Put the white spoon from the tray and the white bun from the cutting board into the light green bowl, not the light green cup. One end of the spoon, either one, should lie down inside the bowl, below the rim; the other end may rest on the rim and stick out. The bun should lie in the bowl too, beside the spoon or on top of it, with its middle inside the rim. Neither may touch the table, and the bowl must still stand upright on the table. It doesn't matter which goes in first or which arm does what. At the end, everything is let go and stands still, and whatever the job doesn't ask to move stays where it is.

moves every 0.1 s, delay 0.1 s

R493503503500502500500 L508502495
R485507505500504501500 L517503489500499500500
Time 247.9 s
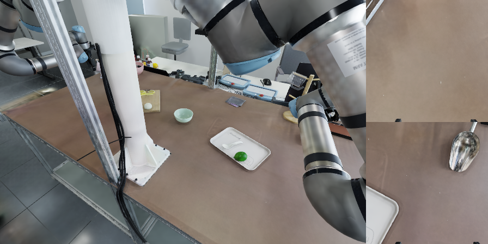C538 R648632413509599513593496464087 L310646615500600507570504429088

R470514511499509501492 L535506478499497500500
R457519515499513502492 L550508469499496500500
R442526521498517503486 L566511459499495500500
R431531525498521503486 L577513451498494500500
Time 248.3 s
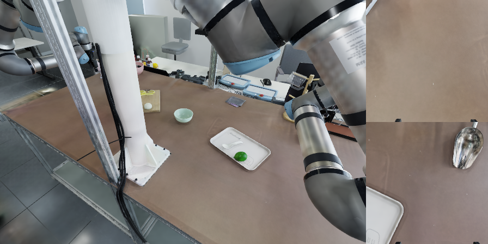C538 R642635416509599511591497458083 L317648611500600506572504431088

R422535527498523504487 L584515446498494500495
R418537529498524504487 L588516443498493500495
R415538529498525504486 L590516442498493500494
R414538529498525504487 L591516441498493499490
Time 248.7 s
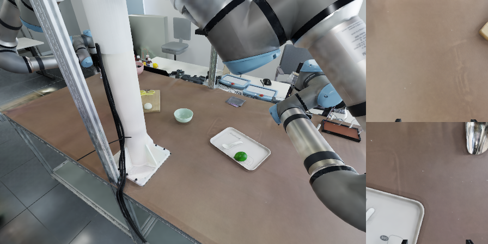C538 R622644423507599508580499440067 L339652597500600504576503435085

R413538530498525504486 L593516441498493499500
R413538531498525504487 L593516440498493499500
R413539531498525504487 L593516440498493499500
R413539531498525504487 L593516440498493500500
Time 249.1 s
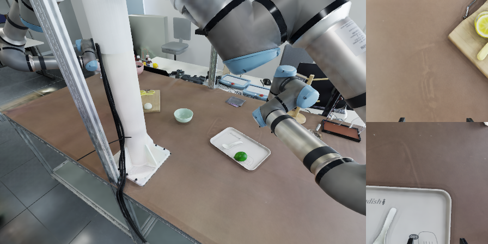C538 R605653429506600505568500426056 L359655585500600503579502439078

R413539530498525504487 L592516440498493500500
R414538530498525504487 L592516440498493500500
R421535527498524504489 L586514444499494500500
R428533524498522504489 L580513448499494500500
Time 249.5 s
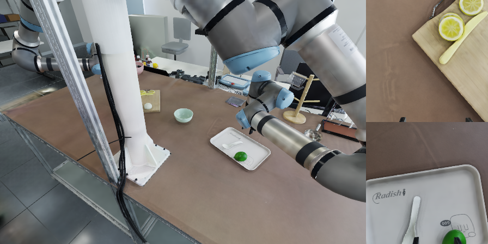C538 R581663438503600502549500413040 L383660569500600501583501444078

R442526519498517503493 L565510458499496500500
R454521515499514502494 L551508466499496499500
R470514510499509501500 L534505477
R482509506499505501500 L521503486
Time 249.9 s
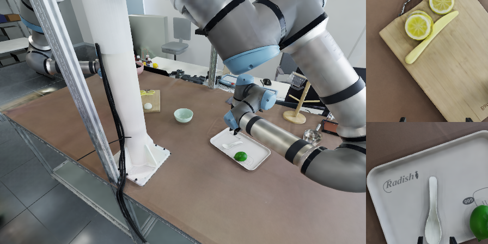C538 R569668442501600501537500407034 L397662561500600500585500447078

R490505503 L511502492
R495503502 L506501496
R498501501 L502501499
hold
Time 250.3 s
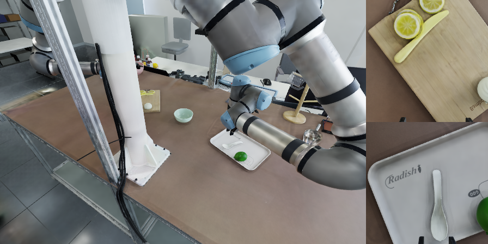C538 R566670443500600500534500406033 L401662558501600500586499448078

L498500501
L498500502
L498500501
L498500501
L498500501
hold
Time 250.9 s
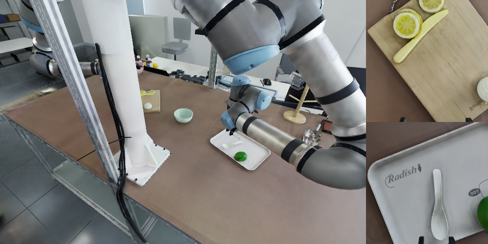C538 R565670443500600500534500406033 L401663557500600500586500448078

hold
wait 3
R506508500 L505501496
R513515501500499500500 L509502493
R525529502500498500500 L516504487
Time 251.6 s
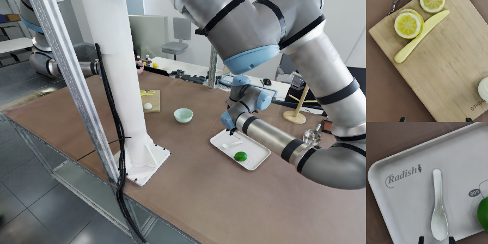C538 R566670443500600500534500406033 L401663558500600500586500448078

R534540503500496500500 L522506481
R534548503500496500500 L530508475
R531553503500497500500 L536509470
R522551502 L542511465
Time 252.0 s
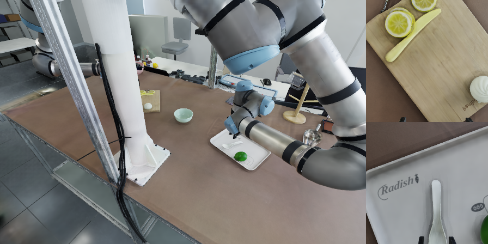C538 R574681444500600500537500407033 L407664553501600500586499448078

R514547502 L546512461
R507540501 L546512460
R503534501 L545512461
R500524500500500500494 L540511465
